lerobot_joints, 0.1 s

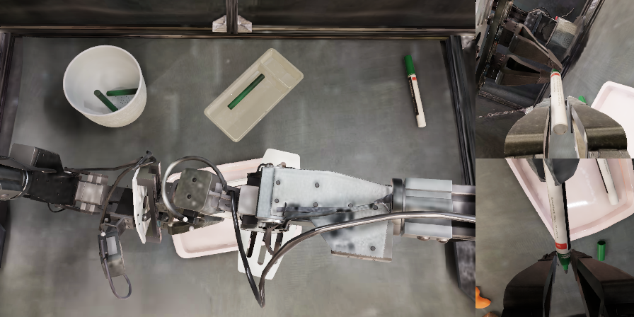R joints -7 15 1 0 77 8, 52 -62 128, -2 -8 -100, 97 -25 1, 9. L joints 24 24 52 34 -78 53, 63 19 123, -18 -98 -1, -49 10 -86, 13. Camera -3 -5 703, 25 -1 -97, 1 -100 1
{"right_j1.pos": -6.9, "right_j2.pos": 15.3, "right_j3.pos": 1.0, "right_j4.pos": 0.1, "right_j5.pos": 77.1, "right_j6.pos": 8.1, "right_grip.pos": 15, "left_j1.pos": 23.9, "left_j2.pos": 24.3, "left_j3.pos": 52.3, "left_j4.pos": 34.1, "left_j5.pos": -78.1, "left_j6.pos": 52.6, "left_grip.pos": 20}

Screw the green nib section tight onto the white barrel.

{"right_j1.pos": -6.8, "right_j2.pos": 15.3, "right_j3.pos": 1.0, "right_j4.pos": 0.2, "right_j5.pos": 77.0, "right_j6.pos": 8.3, "right_grip.pos": 0, "left_j1.pos": 24.3, "left_j2.pos": 25.7, "left_j3.pos": 51.5, "left_j4.pos": 34.2, "left_j5.pos": -79.2, "left_j6.pos": 81.7, "left_grip.pos": 0}
